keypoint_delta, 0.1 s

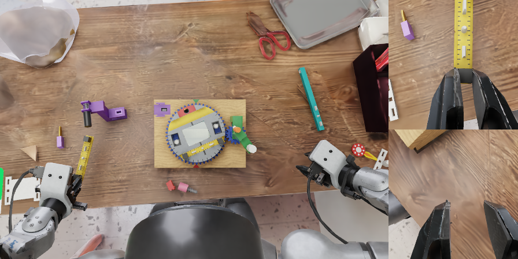R 260 643 83, -47 80 38, 60 -3 80, 31. L -276 646 44, 3 78 62, 98 9 -17, 12. Camera 737, 0 97 24, 100 0 0

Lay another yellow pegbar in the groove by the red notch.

R500500500497500496503500503 L525488512502494506527495507
